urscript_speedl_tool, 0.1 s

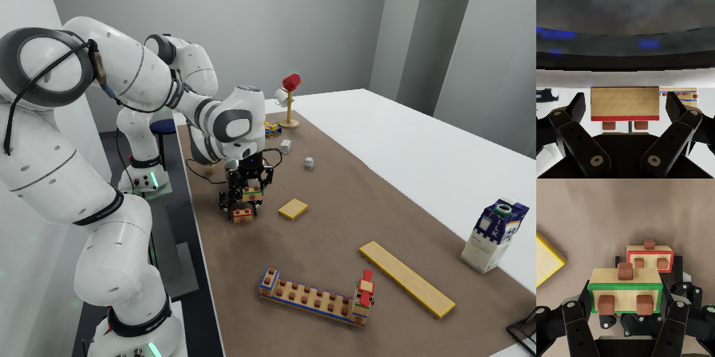R -56 542 778, -1 100 1, -98 -1 -18, 64. L -88 633 767, 17 40 -90, 98 -1 19, 87. Camera 647, 0 53 85, 100 0 0

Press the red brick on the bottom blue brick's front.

speedl(in_tool([0.002, 0.001, 0.077, 0.00, 0.00, 0.00]), a=5) # right
rq_move(185) # right
speedl(in_tool([-0.027, 0.002, -0.181, 0.00, 0.00, 0.00]), a=5) # left
rq_move(2) # left
